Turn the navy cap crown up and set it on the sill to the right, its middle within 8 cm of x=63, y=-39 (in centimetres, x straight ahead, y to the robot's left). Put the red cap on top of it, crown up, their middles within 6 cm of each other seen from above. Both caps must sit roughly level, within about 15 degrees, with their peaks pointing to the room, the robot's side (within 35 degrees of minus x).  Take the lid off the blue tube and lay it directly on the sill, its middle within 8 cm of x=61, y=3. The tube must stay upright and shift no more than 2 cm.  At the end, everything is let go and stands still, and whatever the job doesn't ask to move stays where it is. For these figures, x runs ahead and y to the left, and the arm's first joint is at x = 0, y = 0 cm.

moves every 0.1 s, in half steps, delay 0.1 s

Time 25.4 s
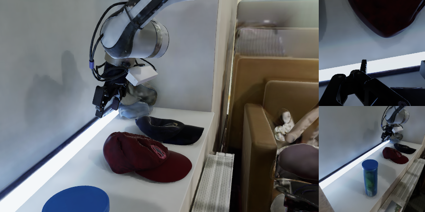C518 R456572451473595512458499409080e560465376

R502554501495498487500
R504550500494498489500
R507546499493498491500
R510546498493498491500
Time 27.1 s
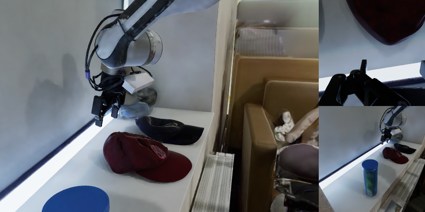C518 R455579452479597510459500409080e556471378

R502498494
R502498494
R502528494
R505558493499502502500
R502556494
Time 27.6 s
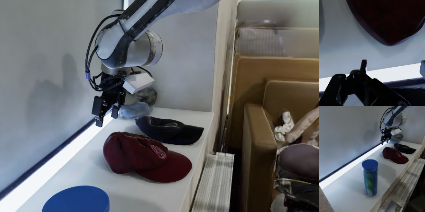C518 R456580451479597509460500408080e556471378

R501568498
R500572500502502505500
R509562493501502507500
R520548485501502507500
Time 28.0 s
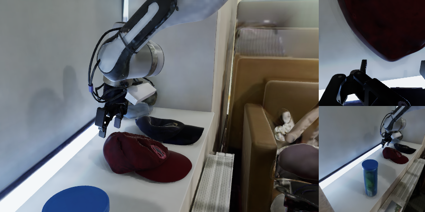C518 R458589450481598509460500408080e555473379

R529530467499500506500
R536512452499500506500
R544500438499498506500
R551494426499498506500
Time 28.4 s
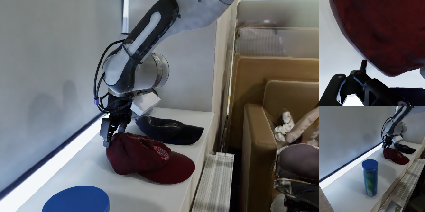C518 R462595445480598509461500408080e555471378

R556492422500498504500
R555492423500498504500
R545490441
R539490449
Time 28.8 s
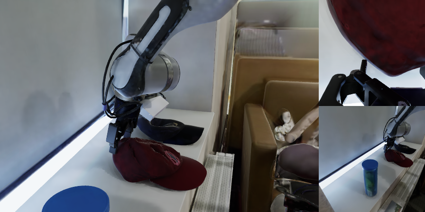C518 R469595435479598508464500407080e558465374

R535490459502500505500
R531492463
R526492470
R522494475
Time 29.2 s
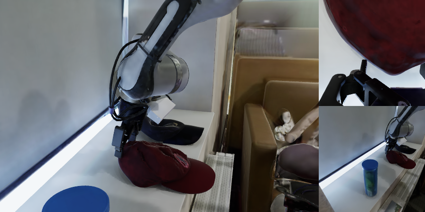C518 R473595430479598507466500406080e560461372

R518494479
R517494481
R514494482500502504500
R514494482
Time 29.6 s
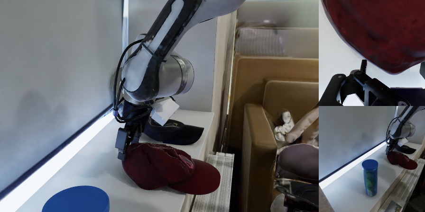C518 R475595427479598507466500406080e562459370

R513492486502502505500
R508492491502504505500
R505494493502504505500
R503494497502504505500
